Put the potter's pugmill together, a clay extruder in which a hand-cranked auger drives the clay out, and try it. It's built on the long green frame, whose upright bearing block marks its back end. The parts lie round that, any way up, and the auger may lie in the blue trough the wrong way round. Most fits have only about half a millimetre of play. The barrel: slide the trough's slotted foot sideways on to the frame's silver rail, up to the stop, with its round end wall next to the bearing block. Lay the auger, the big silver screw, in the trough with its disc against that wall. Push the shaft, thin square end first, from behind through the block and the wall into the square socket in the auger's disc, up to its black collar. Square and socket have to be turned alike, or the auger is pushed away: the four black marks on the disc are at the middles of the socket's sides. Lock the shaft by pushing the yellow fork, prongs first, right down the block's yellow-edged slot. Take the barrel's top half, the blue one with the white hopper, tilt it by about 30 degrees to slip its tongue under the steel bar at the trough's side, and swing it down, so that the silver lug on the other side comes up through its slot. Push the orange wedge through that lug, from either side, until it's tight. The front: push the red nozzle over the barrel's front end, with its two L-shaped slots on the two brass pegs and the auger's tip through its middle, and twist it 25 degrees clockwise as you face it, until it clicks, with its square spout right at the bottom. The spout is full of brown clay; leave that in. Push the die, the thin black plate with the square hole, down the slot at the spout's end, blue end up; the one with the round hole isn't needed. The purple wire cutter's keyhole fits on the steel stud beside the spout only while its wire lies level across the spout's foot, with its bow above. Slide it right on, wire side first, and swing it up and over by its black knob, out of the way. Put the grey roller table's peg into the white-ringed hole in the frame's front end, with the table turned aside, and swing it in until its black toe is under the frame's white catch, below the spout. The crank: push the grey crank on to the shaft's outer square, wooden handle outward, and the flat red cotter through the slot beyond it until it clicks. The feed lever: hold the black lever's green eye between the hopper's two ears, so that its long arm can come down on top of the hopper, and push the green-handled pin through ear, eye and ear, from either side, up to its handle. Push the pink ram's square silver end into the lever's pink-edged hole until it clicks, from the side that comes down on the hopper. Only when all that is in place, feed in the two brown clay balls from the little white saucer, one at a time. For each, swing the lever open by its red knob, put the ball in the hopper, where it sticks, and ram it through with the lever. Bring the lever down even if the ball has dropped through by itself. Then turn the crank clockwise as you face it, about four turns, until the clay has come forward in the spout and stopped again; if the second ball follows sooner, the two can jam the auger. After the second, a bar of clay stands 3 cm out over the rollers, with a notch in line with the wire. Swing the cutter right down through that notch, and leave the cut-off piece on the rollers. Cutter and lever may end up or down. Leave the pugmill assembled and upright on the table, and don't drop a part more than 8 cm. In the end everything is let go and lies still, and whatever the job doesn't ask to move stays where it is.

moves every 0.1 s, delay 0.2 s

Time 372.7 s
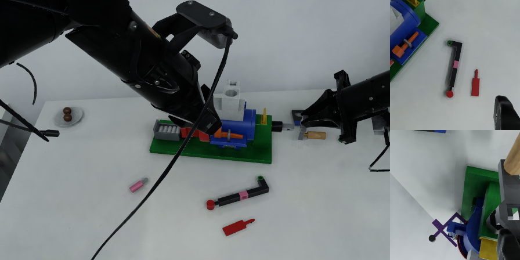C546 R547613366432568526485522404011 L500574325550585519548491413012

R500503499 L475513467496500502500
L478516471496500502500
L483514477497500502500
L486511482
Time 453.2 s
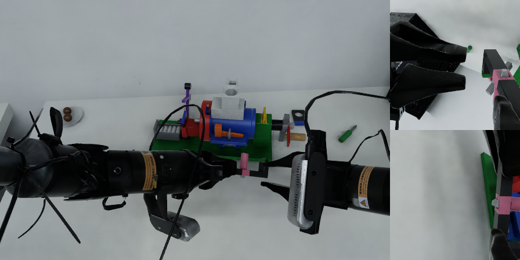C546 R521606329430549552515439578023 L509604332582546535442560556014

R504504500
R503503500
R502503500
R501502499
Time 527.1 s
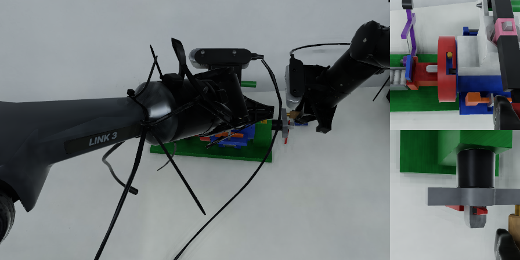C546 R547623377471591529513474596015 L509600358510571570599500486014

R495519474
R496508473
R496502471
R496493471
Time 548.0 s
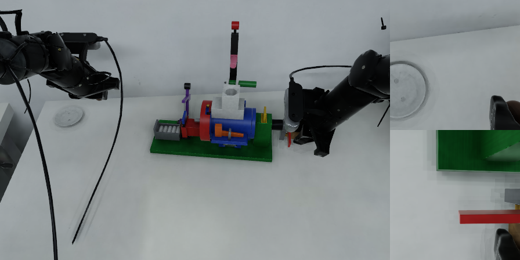C546 R546630370470591529515474596015 L443611389504580559599504488019

L565465481522514495490
L569466482521516493490
L571465484520518493490
L573465486520519493490
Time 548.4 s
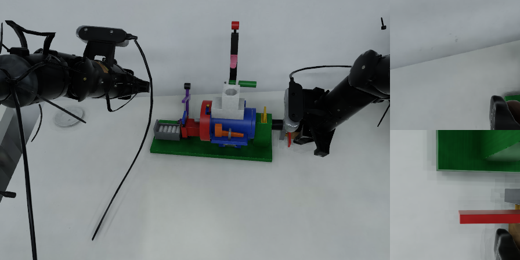C546 R546630370470591529515474596015 L463599382514563576597506478019

L575466489518519492490
L577469491517519492490
L577480491513519492490
L576490491509520492490
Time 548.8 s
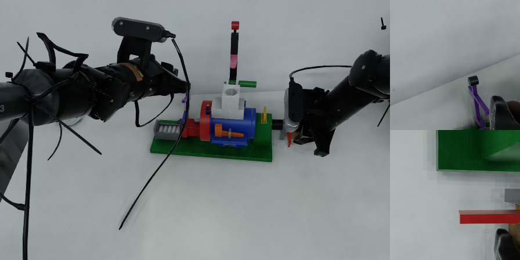C546 R546630370470591529515474596015 L485589378534545583591505460019

L560500493505516494490
L545506495502513496490
L527510498501508497490
L517512499500505498490
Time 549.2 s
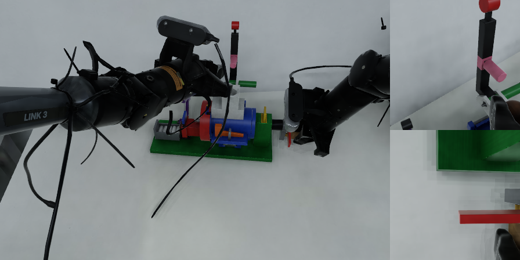C546 R546630370470591529515474596015 L506587375552535578583502444019

L512511499500504499490
L510510498500503499490
L509507498
L507505498
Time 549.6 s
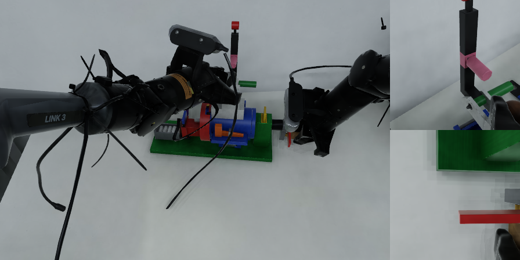C546 R546630370470591529515474596015 L510591375556534576580501440019

L506504498
L506504498
L506504498
L506504498
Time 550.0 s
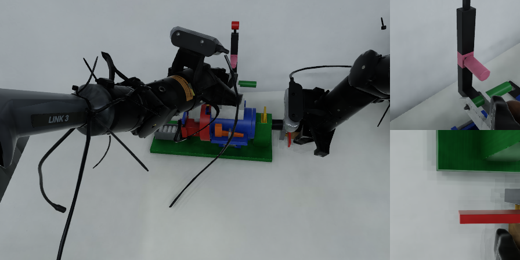C546 R546630370470591529515474596015 L511591375557533575580500440019

L505503498
L503501499
L502499499
hold
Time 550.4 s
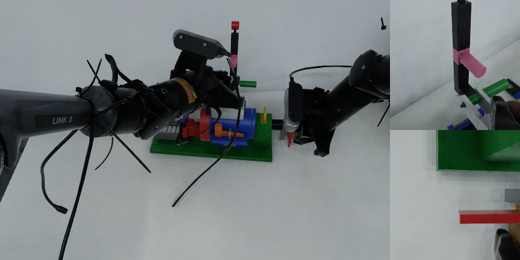C546 R546630370470591529515474596015 L512593375557534575579500439019

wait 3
L500502501
L500505501
L500506501
L500508500
L499510500
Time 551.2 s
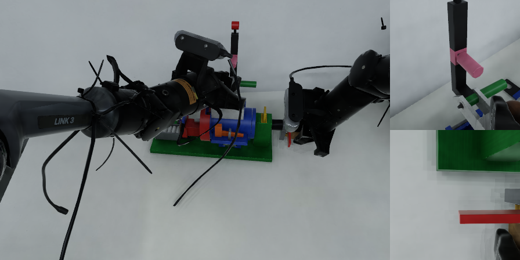C546 R546630370470591529515474596015 L512593375558533574579500438019

L499510500
L499508500
L499506500
L499504500
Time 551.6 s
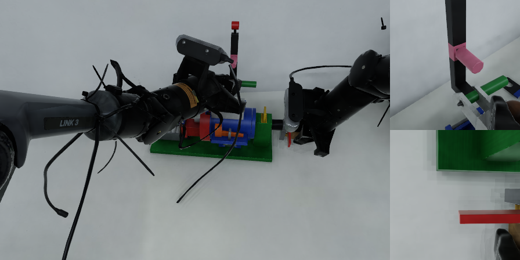C546 R546630370470591529515474596015 L513595375558533574578501438019

L498503500
L498503500
L498503500
L498502500
L499502500
hold
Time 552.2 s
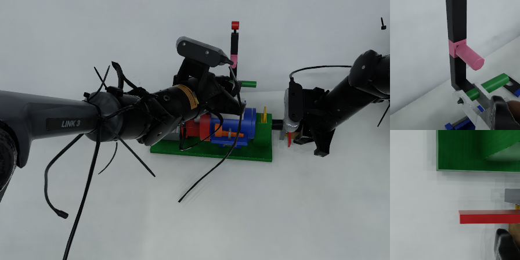C546 R546630370470591529515474596015 L513596375558533574579501438019

hold
hold
hold
L500500500500500501514
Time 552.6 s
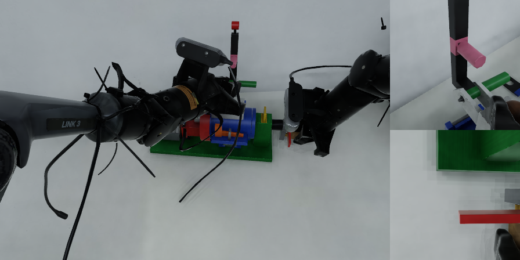C546 R546630370470591529515474596015 L513596375558533574579500439019

L500500500500500501510
L500500500499500501508
hold
hold
hold
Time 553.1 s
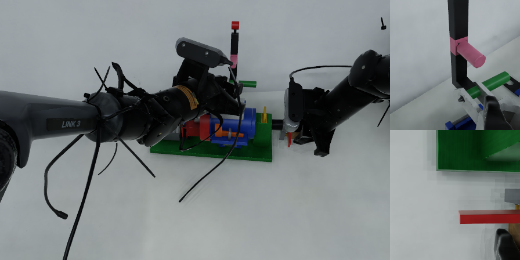C546 R546630370470591529515474596015 L512596375558534574579500439028

L497497496
L495494492
L495494492
L494495492501500499500
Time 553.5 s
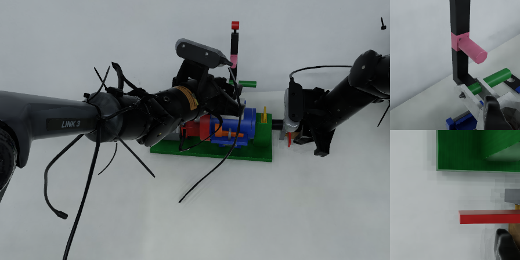C546 R546630370470591529515474596015 L512597374557535574579500439028

L494496492
L493496492
L493493493
L493492494
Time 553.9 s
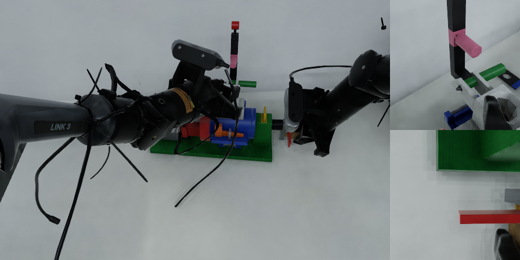C546 R546630370470591529515474596015 L511596372557535574579500439028

L492493494
L494494496
L495496498
L496496500
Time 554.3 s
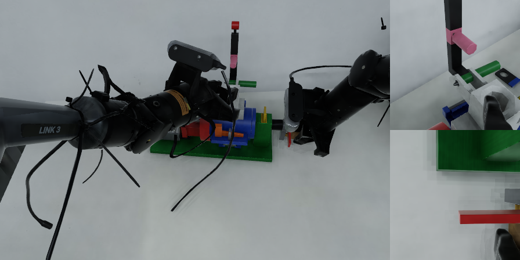C546 R546630370470591529515474596015 L509595369558535574579500438028

L497497500
L497497500
L497497500
L497497501
L498498501
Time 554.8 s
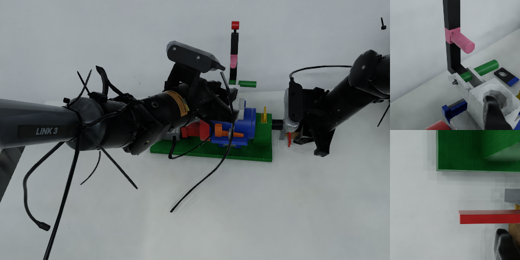C546 R546630370470591529515474596015 L509594369558535574579500438028

L498499501
hold
hold
hold
